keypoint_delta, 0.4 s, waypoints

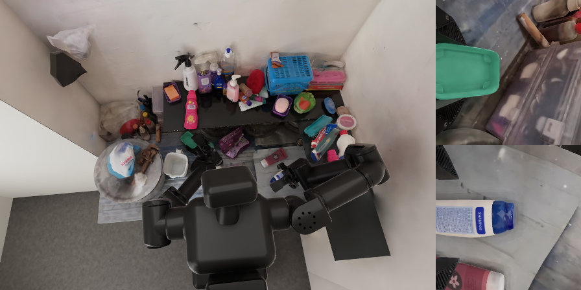R 354 1324 287, 4 98 18, -53 -14 84, 99. L -181 1362 506, -55 64 54, 70 0 72, 72. Camera 1391, -2 94 34, 100 2 0

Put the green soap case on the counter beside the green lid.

R500500500497499504502500496 L499509501471500469528500528
